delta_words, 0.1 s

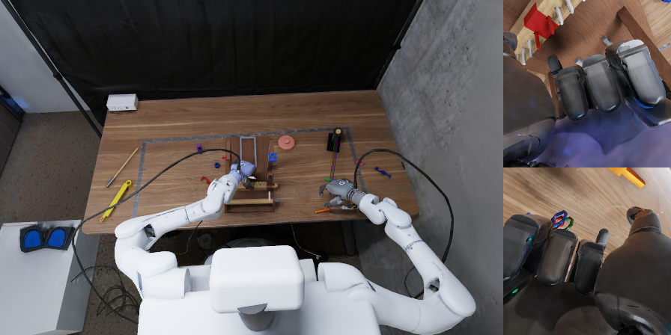R 312 1223 519, -14 99 -2, 14 0 -99, 32, tips -61 -146 236, -59 -187 237, -27 -148 136, -6 -149 133, 15 -156 127. L 7 1233 607, 10 99 -4, 3 4 100, 40, tips -57 147 230, -56 197 230, -23 156 128, -5 159 123, 14 165 116. Camera 1304, 0 87 48, 100 0 0

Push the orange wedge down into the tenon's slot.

R right 12 down 10 near 7 ccw 1 tipright 2 close 2i500500500m500500500 L right 0 tipaway 0 open 3t500500500i500500500r500500500
